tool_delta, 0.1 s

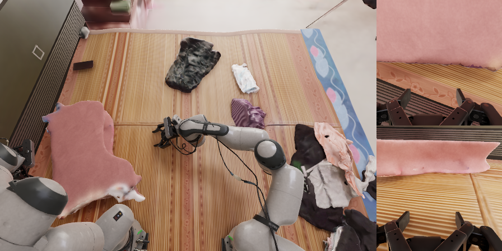R -196 1100 445, -88 44 -16, -18 -1 98, 89. L -732 923 220, -7 100 -1, 37 1 -93, 89. Camera 1134, 1 90 44, 100 -2 0

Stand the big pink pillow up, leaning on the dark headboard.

R495491489503503500500 L474493531498503498500
